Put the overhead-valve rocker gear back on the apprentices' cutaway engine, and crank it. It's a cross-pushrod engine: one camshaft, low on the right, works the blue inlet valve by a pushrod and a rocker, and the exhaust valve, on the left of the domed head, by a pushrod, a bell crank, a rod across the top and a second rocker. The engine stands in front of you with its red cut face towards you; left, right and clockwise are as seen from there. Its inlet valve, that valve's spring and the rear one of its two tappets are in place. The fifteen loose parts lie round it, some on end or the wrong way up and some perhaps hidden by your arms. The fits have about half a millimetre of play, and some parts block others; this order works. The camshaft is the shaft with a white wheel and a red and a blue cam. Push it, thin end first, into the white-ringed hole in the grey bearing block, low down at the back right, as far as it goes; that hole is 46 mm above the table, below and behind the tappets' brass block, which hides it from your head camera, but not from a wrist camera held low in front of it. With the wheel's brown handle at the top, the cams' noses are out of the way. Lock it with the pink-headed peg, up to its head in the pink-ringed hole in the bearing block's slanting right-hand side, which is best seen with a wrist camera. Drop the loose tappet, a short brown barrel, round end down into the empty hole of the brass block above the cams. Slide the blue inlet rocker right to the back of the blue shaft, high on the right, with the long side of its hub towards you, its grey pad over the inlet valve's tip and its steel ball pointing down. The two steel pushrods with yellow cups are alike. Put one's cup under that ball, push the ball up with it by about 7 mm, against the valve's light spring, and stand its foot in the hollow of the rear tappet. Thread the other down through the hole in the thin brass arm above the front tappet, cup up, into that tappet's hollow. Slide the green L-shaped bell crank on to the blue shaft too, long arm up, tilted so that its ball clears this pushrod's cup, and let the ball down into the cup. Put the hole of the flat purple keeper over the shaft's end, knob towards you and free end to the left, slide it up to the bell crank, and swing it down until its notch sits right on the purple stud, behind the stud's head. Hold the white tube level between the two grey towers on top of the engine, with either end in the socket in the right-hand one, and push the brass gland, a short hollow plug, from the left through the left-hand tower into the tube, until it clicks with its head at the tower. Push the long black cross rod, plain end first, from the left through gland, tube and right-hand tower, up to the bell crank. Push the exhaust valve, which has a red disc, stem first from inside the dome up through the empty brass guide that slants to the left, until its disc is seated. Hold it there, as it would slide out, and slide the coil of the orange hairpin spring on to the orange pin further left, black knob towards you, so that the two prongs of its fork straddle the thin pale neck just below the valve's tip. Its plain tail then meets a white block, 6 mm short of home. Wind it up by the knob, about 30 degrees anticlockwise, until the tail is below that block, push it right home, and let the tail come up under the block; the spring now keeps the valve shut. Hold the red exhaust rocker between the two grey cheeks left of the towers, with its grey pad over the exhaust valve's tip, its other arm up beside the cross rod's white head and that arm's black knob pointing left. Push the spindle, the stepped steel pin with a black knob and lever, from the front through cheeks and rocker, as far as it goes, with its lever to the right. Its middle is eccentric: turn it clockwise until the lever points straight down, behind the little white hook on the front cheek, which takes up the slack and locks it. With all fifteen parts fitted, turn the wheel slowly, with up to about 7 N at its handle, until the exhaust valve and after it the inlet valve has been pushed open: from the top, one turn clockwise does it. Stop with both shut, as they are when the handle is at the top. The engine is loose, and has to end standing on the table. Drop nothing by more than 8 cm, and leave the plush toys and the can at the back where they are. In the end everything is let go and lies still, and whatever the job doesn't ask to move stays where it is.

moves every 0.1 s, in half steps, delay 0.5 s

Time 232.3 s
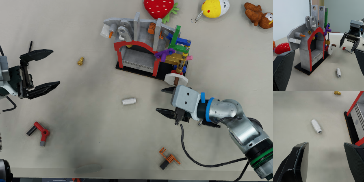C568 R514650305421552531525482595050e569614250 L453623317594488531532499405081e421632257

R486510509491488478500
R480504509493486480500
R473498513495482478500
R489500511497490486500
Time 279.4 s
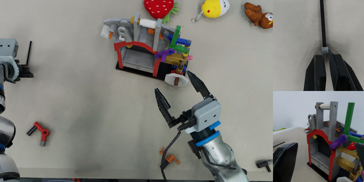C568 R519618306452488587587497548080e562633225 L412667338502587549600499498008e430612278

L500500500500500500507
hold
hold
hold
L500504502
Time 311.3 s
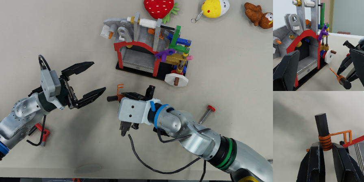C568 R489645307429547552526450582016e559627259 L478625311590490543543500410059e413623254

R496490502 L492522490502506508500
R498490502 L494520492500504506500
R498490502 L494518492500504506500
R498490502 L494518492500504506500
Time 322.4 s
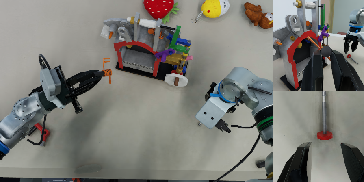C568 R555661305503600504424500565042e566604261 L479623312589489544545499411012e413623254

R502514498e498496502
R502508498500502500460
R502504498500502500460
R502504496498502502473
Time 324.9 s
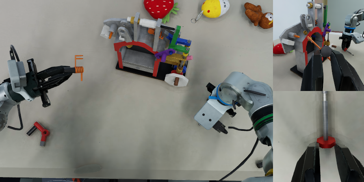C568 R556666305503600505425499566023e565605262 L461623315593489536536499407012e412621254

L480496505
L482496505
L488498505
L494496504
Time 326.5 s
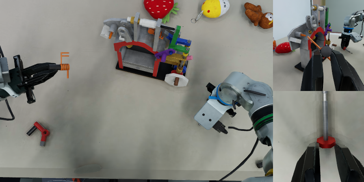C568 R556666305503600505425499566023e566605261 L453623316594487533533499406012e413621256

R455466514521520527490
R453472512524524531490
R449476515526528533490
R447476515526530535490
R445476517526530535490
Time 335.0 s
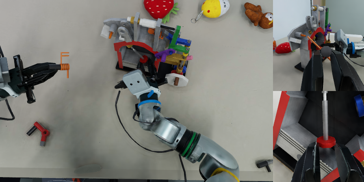C568 R506648335492512599584448513023e546636263 L453623316594487533533499406012e413621256

R488484503
R484482503
R486486503
R486486501
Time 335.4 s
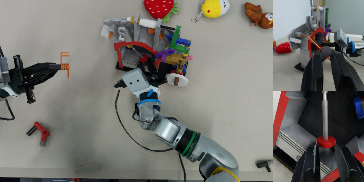C568 R506647336493512599584448512023e546636263 L453623316594487533533499406012e413621256

R484486501502496506490
R484486501502496506490
R484486501504496506490
R484486501504496506490
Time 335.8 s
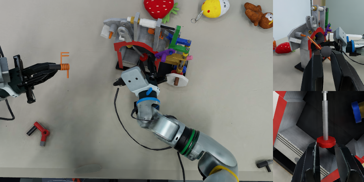C568 R506646336495513599584446512023e545635264 L453623316594487533533499406012e413621256

R486486501504496506490
R486488501504496504490
R486488501504496504490
R488488501502496504490
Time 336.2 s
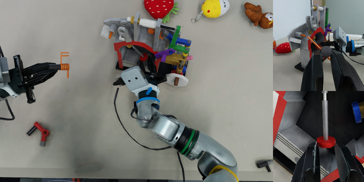C568 R506646336495514599584446512023e545635264 L453623316594487533533499406012e413621256

R490488500
R490490500
R490490500
R492490500
R492490500
R492490500
R492490500
R492490500
R492490500
R492490500
R492490500
R492490500
R492490500
R498498500
R500502498
R504506498
R508512498
R530542495494508492490
R536550494492508490490
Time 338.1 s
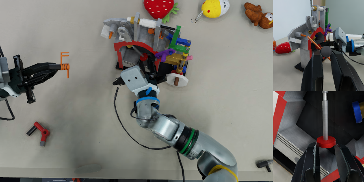C568 R506646336495514599584446512023e545635265 L453623316594487533533499406012e413621256

R536552492490508491490
R536550494487510489490
R536550494487512489490
R536550494487512487490
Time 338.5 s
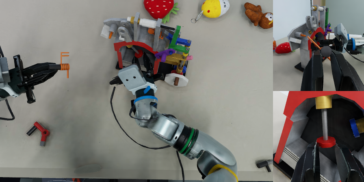C568 R503642336489508599586451513023e545635265 L453623316594487533533499406012e413621256

R536550494487512487490
R536550494487512487490
R528540497489508489490
R516526497492504494490
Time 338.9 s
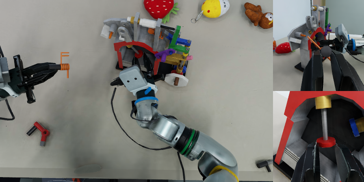C568 R503642336487506599587452514023e545636264 L453623316594487533533499406012e413621256

R508518498494502496490
R506518498494502496490
R506514500
R506510500
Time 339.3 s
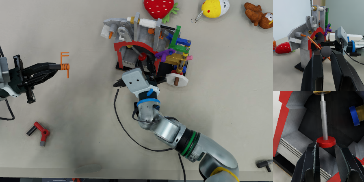C568 R506646336492509599586449511023e546636263 L453623316594487533533499406012e413621256

R504506498
hold
hold
R504502500
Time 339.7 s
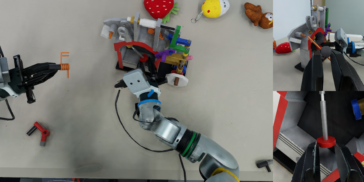C568 R506647335492510599585449512023e546636263 L453623316594487533533499406012e413621256

R504502502
R504502502
R504502500
hold
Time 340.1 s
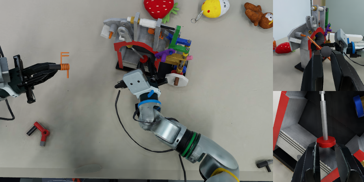C568 R506647335492511599585449513023e546636263 L453623316594487533533499406012e413621256

R504504502502500504490
R506506502504500510490
R504502502504500510490
R504498502
R502494504
R498490504
R500490504
R500490504
R500488504
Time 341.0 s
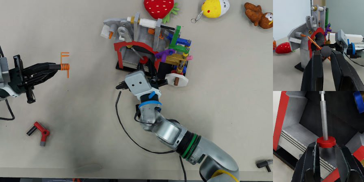C568 R506648335490510599587453513023e546637262 L453623316594487533533499406012e413621256

R500486504
R498486506
R496484506
R496484506
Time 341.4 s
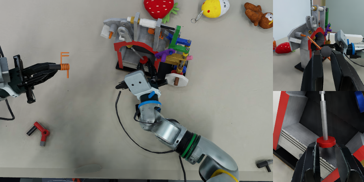C568 R506649335491510599587452513023e546637262 L453623316594487533533499406012e413621256

R494484504
R494484502
R494482498
R496480498
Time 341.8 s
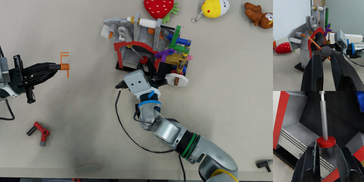C568 R506649335492511599587452513023e546637262 L453623316594487533533499406012e413621256

R498480498
R498480500504498504490
R500482504
R500482506
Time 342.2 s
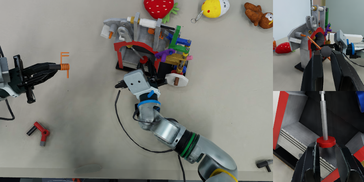C568 R506649335492512599586451512023e546637262 L453623316594487533533499406012e413621256

R500484508
R500484510506500502490
R499486512506500502490
R497486510506500502490
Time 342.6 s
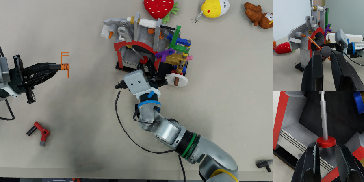C568 R506648335492512599586451513023e546637262 L453623316594487533533499406012e413621256

R494486506506500502490
R494486502
R494486500
R496486500
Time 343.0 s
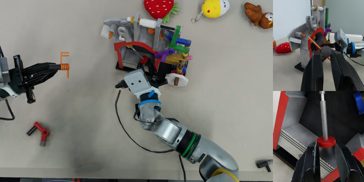C568 R506648335491512599587452514023e546637262 L453623316594487533533499406012e413621256

R496484498
R496482500
R494480500
R492478502
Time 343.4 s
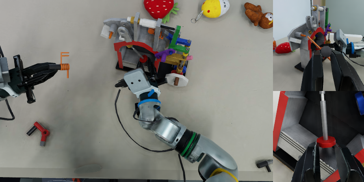C568 R506648336491512599587452513023e546637262 L453623316594487533533499406012e413621256

R490476504
R488474505506500504490
R488472505506500504490
R488472505506498506490
R488476503506498506490
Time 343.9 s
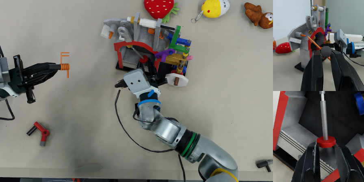C568 R506648335492512599586451513023e546637263 L453623316594487533533499406012e413621256

R488478503506496506490
R488478503506496506490
R488478503506496506490
R488482503504498504490
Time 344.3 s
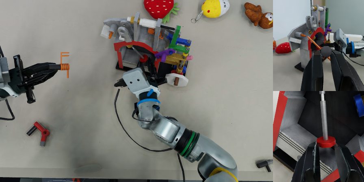C568 R506647336493513599586450512023e545636263 L453623316594487533533499406012e413621256

R490486500
R490488500
R490488500504496504490
R492488500504496504490
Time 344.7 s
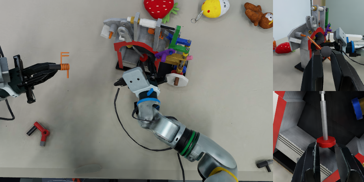C568 R506646336493511599586451511023e545636263 L453623316594487533533499406012e413621256

R492488500504496504490
R492490500
R492490500
R492490500
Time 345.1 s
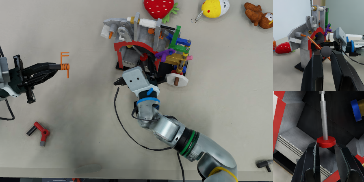C568 R506646336494512599586451512023e545636263 L453623316594487533533499406012e413621256

R492490500
R494492500
R496492502
R496492502
R496492502
R496492500
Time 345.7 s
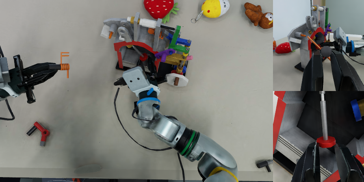C568 R506646336493512599586451512023e545636263 L453623316594487533533499406012e413621256

R496492500
R496492500
R496492502
R496492502
R496494500
R496494500
R502500500
R504504500
R508510498
R512514497
R514518497
R518524497
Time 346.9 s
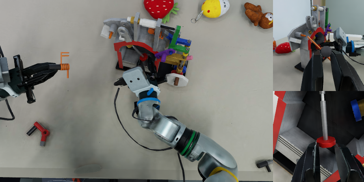C568 R506646336493511599586451512023e546636263 L453623316594487533533499406012e413621256

R516524497496504498490
R516524497494504496490
R516524497494506496490
R516524497494506496490
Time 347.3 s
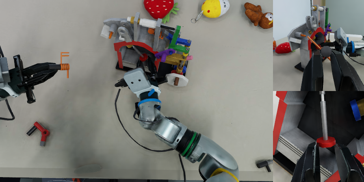C568 R506646336491509599587452512023e546636262 L453623316594487533533499406012e413621256

R516524497492506494490
R516524497492506494490
R516524497492506494490
R514522497492506496490
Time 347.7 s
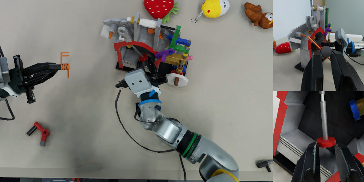C568 R506646336490507599587453512023e546637262 L453623316594487533533499406012e413621256

R514522497492504496490
R512520497494504496490
R512520497494504494490
R512518499494504494490
R510516500496502494490
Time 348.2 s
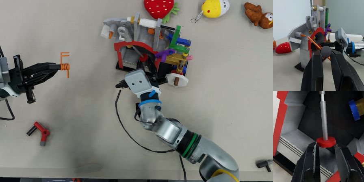C568 R506646336490507599588453512023e546637262 L453623316594487533533499406012e413621256

R510514500
R510512500
R508508500
R508504500
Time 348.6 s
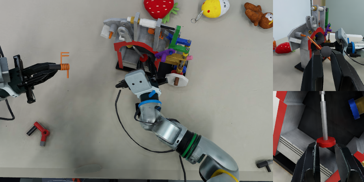C568 R506647335490508599588453512023e546637262 L453623316594487533533499406012e413621256

R506504500
R506504502
R508504502
R506502500
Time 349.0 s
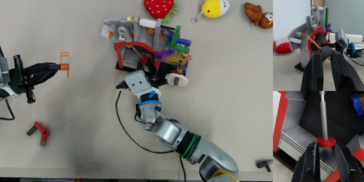C568 R506648335490509599587453513023e546637261 L453623316594487533533499406012e413621256

R504502500
R506502500
R506504502
R506502500
R506502500
R506502500
R508504502
R504500502502500498490
R500494502506496500490
R500494502506496500490
R500494502506496500490
R500492502
R498490502
R498490504
R498490506
R496490506
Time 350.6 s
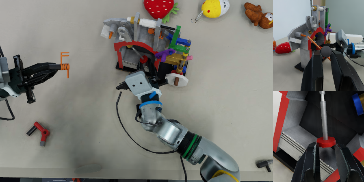C568 R506648335489507599587453514023e547637261 L453623316594487533533499406012e413621256

R494490504
R494490500
R496488496
R498486496
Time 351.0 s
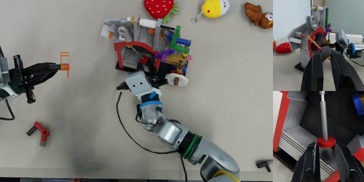C568 R506648335488507599587452514023e547637261 L453623316594487533533499406012e413621256

R500484496
R500484500
R502484504
R502486508
